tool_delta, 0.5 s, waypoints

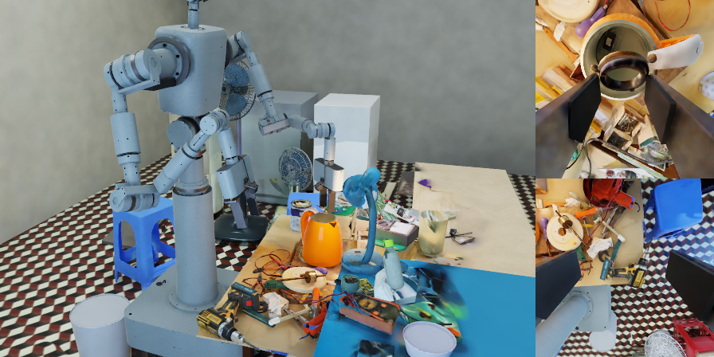R -59 624 1373, 24 97 -7, -36 3 -93, 88. L 229 767 1788, 0 100 1, -46 0 89, 45. Camera 1017, 0 34 94, 100 0 0

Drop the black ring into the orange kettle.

R501502499 L503494499500500500493
